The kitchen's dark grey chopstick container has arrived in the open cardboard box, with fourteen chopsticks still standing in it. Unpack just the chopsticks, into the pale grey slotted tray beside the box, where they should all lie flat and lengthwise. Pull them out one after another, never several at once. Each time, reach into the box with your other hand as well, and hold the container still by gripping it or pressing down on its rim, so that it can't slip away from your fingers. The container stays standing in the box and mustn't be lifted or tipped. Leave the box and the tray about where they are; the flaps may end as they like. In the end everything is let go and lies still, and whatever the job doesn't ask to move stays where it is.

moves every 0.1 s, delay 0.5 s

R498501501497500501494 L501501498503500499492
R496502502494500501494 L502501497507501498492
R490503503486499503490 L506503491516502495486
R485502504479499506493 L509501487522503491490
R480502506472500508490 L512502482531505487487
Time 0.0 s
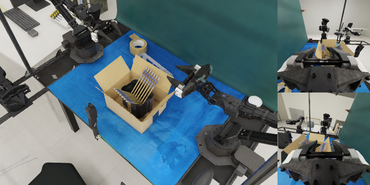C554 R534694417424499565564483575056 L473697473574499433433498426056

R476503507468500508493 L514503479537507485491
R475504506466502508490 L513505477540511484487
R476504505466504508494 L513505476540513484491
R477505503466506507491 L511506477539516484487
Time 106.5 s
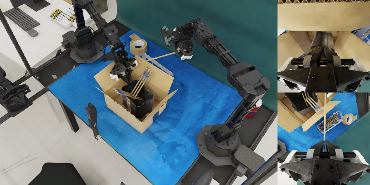C554 R544704455475594524485471595003 L486742440520595475566505575000

R475541523487530510497 L499505502
R476533519489525509497 L499505503
R477526516492520507497 L499505502
R482516511495513505497 L499505503
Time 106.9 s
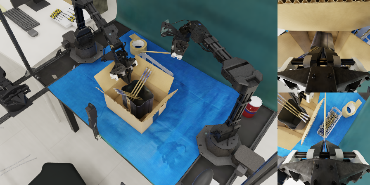C554 R540715463468593519527489596003 L486742440520595475566505575000

R486507507498509504497 L499505502
R490500504500504504497 L499505502
R492496502501502503497 L499505502
R494494501 L499505503
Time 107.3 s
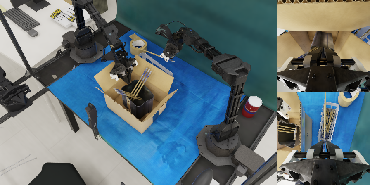C554 R534730470466593516560509580003 L486742440520595475566505575000

R495494501 L499505502
R495494501 L499505502
R495494501 L499505502
R496495500 L499505502
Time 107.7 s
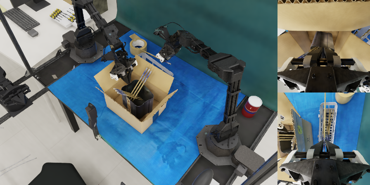C554 R531735472465592515567514573003 L486742440520595475566505575000

R497495500 L499505502
R498496500 L499505502
R499497500 L499505502
R500497500 L499505503
R500498500 L499505502
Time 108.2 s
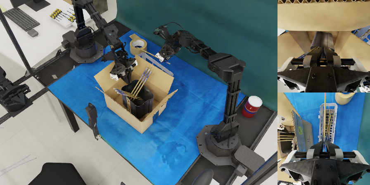C554 R531735472464592516568514572003 L486742440520595475566505575000

R500498500 L499505503
R500498500 L499505502
R500498500 L499505502
R500498500 L499505502
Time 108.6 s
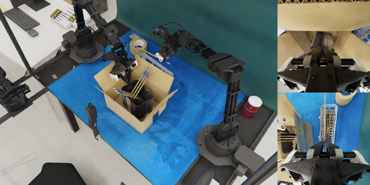C554 R530734472463592516568514572003 L486742440520595475566505575000

R500498500 L499505502
L499505502
L499505503
L499505503
L499505503
L499505503
R500506499499499499497 L499505503
R501514498498498498497 L499505503
R501532496496497496497 L499505502
R503550494494497494497 L499505503
R502562492493497493497 L499505503
R501563492494498492497 L499505503
R500556493498498495497 L499505503
R500551493501498497497 L498506502
R501545494505499501497 L499505502
R501541494506499503497 L499505503
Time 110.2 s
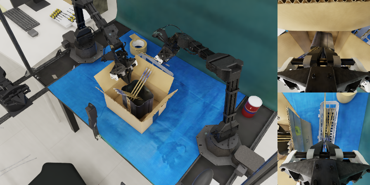C554 R530741472466593514567514573003 L486742440520595475566505575000

R502534495505500503497 L499505503
R503529495503500502497 L499505503
R504523494500500500514 L499505502
R504519493498500499513 L499505502
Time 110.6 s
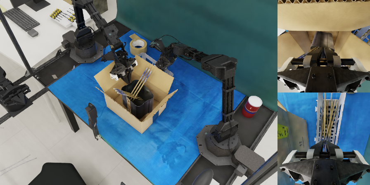C554 R529756471468594515566510575003 L486742440520595475566505575000

R504516493497500499510 L499505502
R505515493497500498500 L499505502
R505515493497500498500 L499505502
R505515493497500498500 L499505502
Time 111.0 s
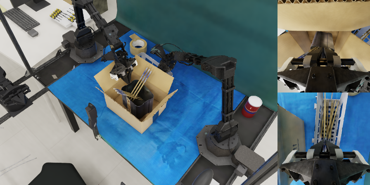C554 R528762472463590523565507576004 L486742440520595475566505575000

R504504496497500498500 L499505502
R503492498 L499505502
R504471502 L499505502
R504451507 L499505502
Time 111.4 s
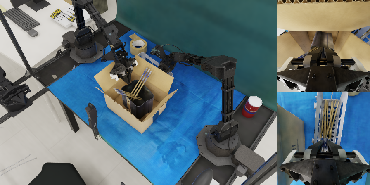C554 R528763471463590524565507576015 L486742440520595475566505575000

R507439512500503503500 L499505502
R511438516497507505500 L499505502
R509439509492517508500 L499505502
R503436500488525509500 L499505502
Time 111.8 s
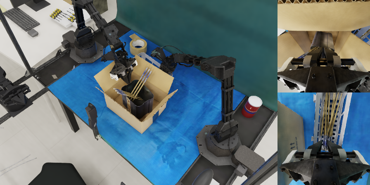C554 R529765469465592519565509576015 L486742440520595475566505575000

R492437488487529509500 L499505503
R486440481487530509500 L499505503
R481445475487530508500 L499505503
R478447471487529508500 L499505502
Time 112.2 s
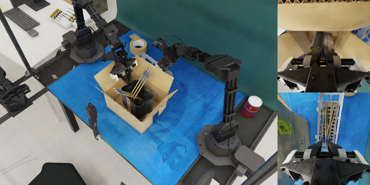C554 R530751470464592516566512574015 L486742440520595475566505575000

R477454469488529508500 L499505502
R476458468488530508500 L499505503
R474469465487530508500 L499505502
R473481461487530508500 L499505502
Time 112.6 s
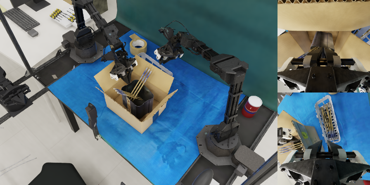C554 R529732466461591512587533536015 L486742440520595475566505575000

R471492458486530507500 L499505503
R470497458487530507500 L499505502
R470501457487529507500 L499505502
R470503457487529508500 L499505503
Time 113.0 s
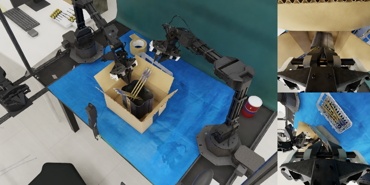C554 R520718455457589512589544492015 L486742440520595475566505575000

R470506457487529508500 L499505503
R469508458487530508500 L499505502
R468511462488527507500 L499505502
R469515466489524506500 L499505502
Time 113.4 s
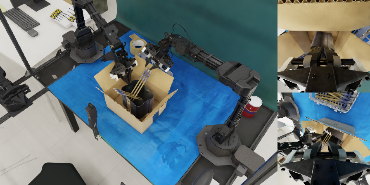C554 R511716442454588513576546454015 L486742440520595475566505575000

R472521479493517504500 L499505503
R475529489495511502500 L499505502
R483528498498505500500 L499505502
R489523502 L499505502
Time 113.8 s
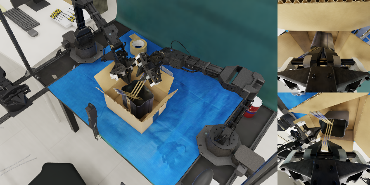C554 R497719425451586516542539418015 L486742440520595475566505575000

R495514503 L499505502
R498508501 L499505502
R500505501 L499505502
R500504500 L499505502
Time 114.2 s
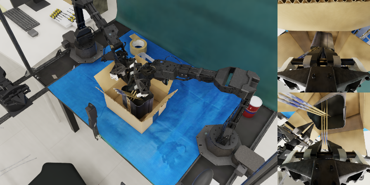C554 R487724417448584518521532408015 L486742440520595475566505575000

R500504501 L499505502
R500504501 L499505502
R500504500 L499505502
R500502500 L499505502
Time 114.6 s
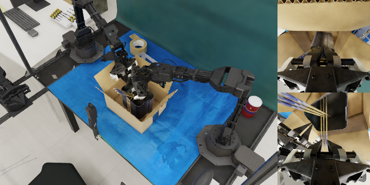C554 R485728417449584518520532407015 L486742440520595475566505575000

L499505502
L499505503
L499505502
L499505503
L499505502
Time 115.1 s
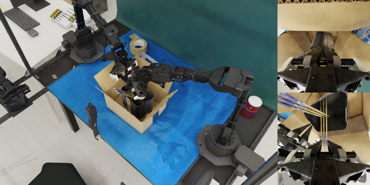C554 R485729418449584518520532408015 L486742440520595475566505575000

L499505502
R497506499 L499505502
R494513497 L499505503
R492518496 L499505502
R491519497 L499505502
R492515498 L499505502
R495512499 L499505502
R497507499 L499505502
R499504500 L499505503
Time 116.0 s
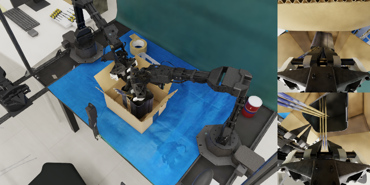C554 R484731417449584518520532407015 L486742440520595475566505575000

L499505502
L499505502
L499505502
L499505503
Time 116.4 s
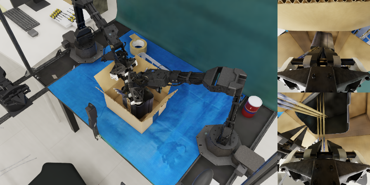C554 R481737416449584518520532407015 L486742440520595475566505575000

L499505502
L499505503
L499505502
L499505503
L499505502
L499505502
L499505503
L499505503
R501499500500500500484 L499505502
R500500500500500500484 L499505502
R500499500500500500495 L499505502
L499505503
L499505502
L499505502
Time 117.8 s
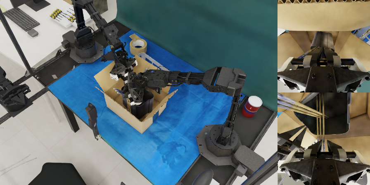C554 R481737416449584518520532407010 L486742440520595475566505575000

R497493499 L499505502
R495486497 L499505502
R489473493 L499505502
R484461489 L499505502
R481449484 L499505502
R480442481 L499505502
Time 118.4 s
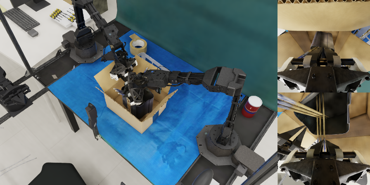C554 R481738416450585518520532407004 L486742440520595475566505575000

R487438483504495499497 L499505503
R494439484506492497497 L499505502
R505441497512486494497 L499505502
R512444507517480492497 L499505503
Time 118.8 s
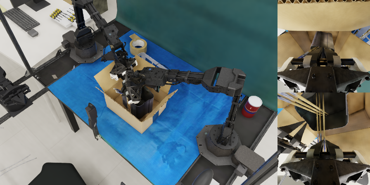C554 R479731414452586517520530407004 L486742440520595475566505575000

R520451521520476491497 L499505502
R526456530521474491497 L499505502
R534470542520474491497 L499505502
R540481549519474492497 L499505502
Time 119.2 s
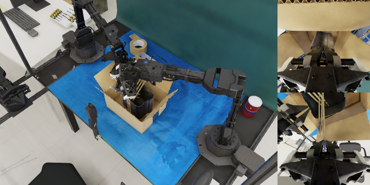C554 R475715408455588517528532410004 L486742440520595475566505575000

R543496554516473493497 L499505503
R545509555514473494497 L499505502
R545517555512473494497 L499505503
R544520554511473494497 L499505502
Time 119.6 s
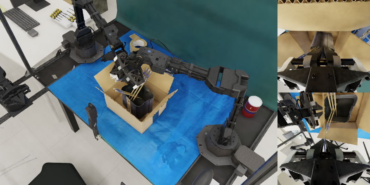C554 R482702413461589523560544433004 L486742440520595475566505575000

R543522552510474494497 L499505502
R542524552510474495497 L499505503
R541531552509474494497 L499505503
R540534552509473493497 L499505503
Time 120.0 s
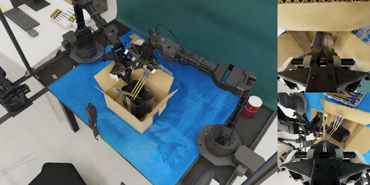C554 R494702429461588526581546465004 L486742440520595475566505575000

R536538547509474493497 L499505503
R533540543509475494497 L499505502
R526535535508479495497 L499506503
R521532529506483496497 L499505503
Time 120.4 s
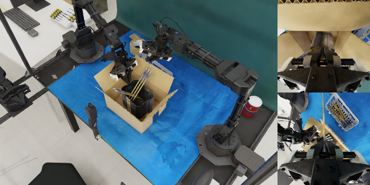C554 R512712450460589523592539508004 L486742440520595475566505575000

R513522519504488498497 L499506503
R509513514503492499497 L499505502
R504504509502497500497 L499505502
R501499507 L499505502
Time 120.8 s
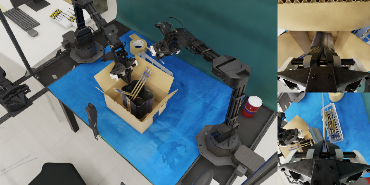C554 R525725466462590520586527543004 L486742440520595475566505575000

R499496506 L499505502
R499495505 L499505502
R499494505 L499505503
R499494505 L499505502
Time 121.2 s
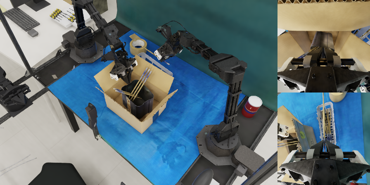C554 R530733471463591518580522557004 L486742440520595475566505575000

R500495504 L499505503
R501497503 L499505503
R501498502 L499505502
L499505503
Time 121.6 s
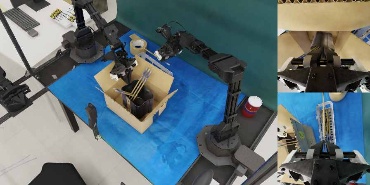C554 R530735472463591517579521557004 L486742440520595475566505575000

L499505503
L499505502
L499505503
R500507499500500499497 L499505502
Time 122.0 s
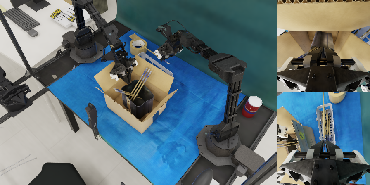C554 R530733473462591518579521557004 L486742440520595475566505575000

R500514500500500497497 L499506503
R501533498498500493497 L499505502
R501550495497500489497 L499505503
R499557491495500490497 L499505503
R495556489495499492497 L499505502
R495549490498498495497 L499505503
R496544492502499497497 L499505502
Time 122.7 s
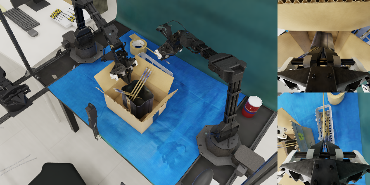C554 R531735474464591520580519557004 L486742440520595475566505575000

R496537492506499500497 L499505502
R496534492508499501497 L499505503
R496526492507498502497 L499505502
R496521492505498501497 L499505502
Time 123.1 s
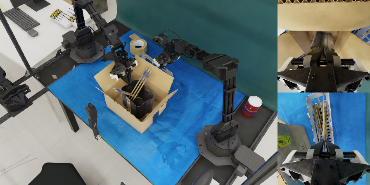C554 R531750474472594518582514556004 L486742440520595475566505575000

R497514491502499500514 L499505503
R498510491500499499513 L499505502
R498508491499499499509 L498506502
R498507491 L499505502
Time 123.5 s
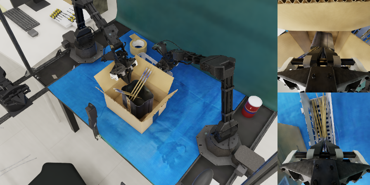C554 R530762474472592526582509557004 L486742440520595475566505575000

R498507491 L499505503
R498505492 L499505503
R498496494 L499505503
R501488497 L499505503
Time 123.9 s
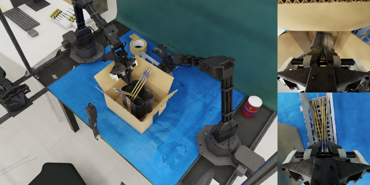C554 R530765474470591530581508558015 L486742440520595475566505575000

R503468501 L499505502
R503448505 L499505503
R507437512502494500500 L499505502
R511437516503489499500 L499505502
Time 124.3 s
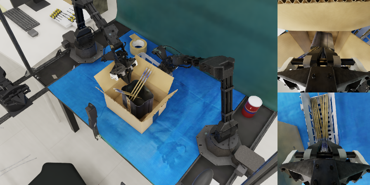C554 R530766473471591529581507559015 L486742440520595475566505575000

R511439510505481494500 L499505502
R508440501507475490500 L499505502
R498442489509470486500 L499505502
R490445481510468485500 L499505502
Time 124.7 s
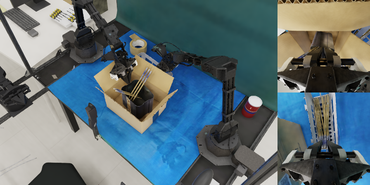C554 R530758471472592526579508560015 L486742440520595475566505575000

R483448474511467484500 L499505502
R482451472512468484500 L499505502
R483455471512468484500 L499505503
R484457471512468483500 L499505503
